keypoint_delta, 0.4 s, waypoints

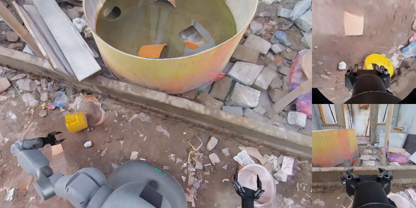R 443 895 -14, 30 29 91, 95 0 -31, 97. L -695 1286 233, 31 86 40, -52 -20 83, 51. Camera 1411, 0 94 35, 100 0 0

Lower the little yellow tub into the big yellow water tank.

L539559540498502495497499505
